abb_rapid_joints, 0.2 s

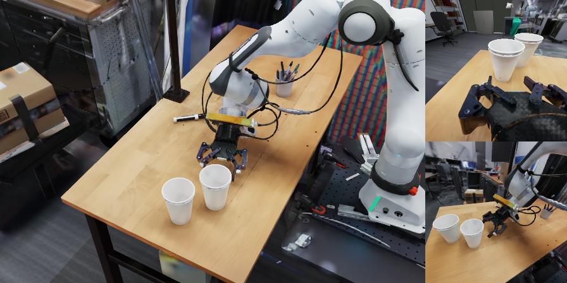R joints 1 22 12 -128 67 111 33, 418 315 47, -31 85 -42, 94 34 0, 83. Camera -50 1011 989, 42 -60 -69, -82 -57 0
MoveAbsJ [1.4,22.1,11.6,-127.8,67.2,110.6,33.2], vmax, fine, tool0;
g_MoveTo 83.1;

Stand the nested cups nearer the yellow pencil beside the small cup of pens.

MoveAbsJ [4.2,23.2,13.8,-129.1,71.1,114.6,32.1], vmax, fine, tool0;
